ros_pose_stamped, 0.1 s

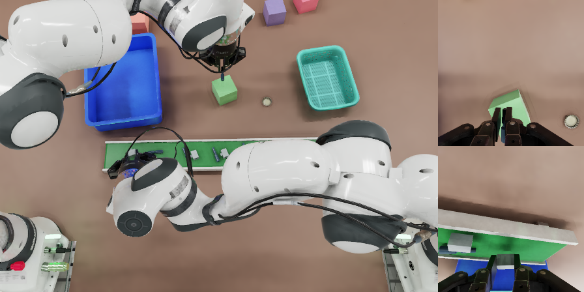R 240 269 56, 66 24 -72, -32 95 2, 23. L 491 7 119, 4 2 -100, 3 -100 -2, 8. Camera -86 0 1038, 34 2 -94, 0 -100 -2
right_pose: {position: {x: 0.2402, y: 0.2685, z: 0.0562}, orientation: {x: -0.146, y: 0.915, z: 0.071, w: 0.370}}
right_gripper: {position: 0.0228}
left_pose: {position: {x: 0.4909, y: 0.0071, z: 0.1192}, orientation: {x: -1.000, y: -0.016, z: -0.022, w: 0.009}}
left_gripper: {position: 0.0076}

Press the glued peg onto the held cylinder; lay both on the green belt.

right_pose: {position: {x: 0.2353, y: 0.2752, z: 0.0639}, orientation: {x: -0.166, y: 0.909, z: 0.069, w: 0.376}}
right_gripper: {position: 0.0000}
left_pose: {position: {x: 0.4946, y: 0.0034, z: 0.1159}, orientation: {x: -0.999, y: -0.017, z: -0.027, w: 0.004}}
left_gripper: {position: 0.0000}
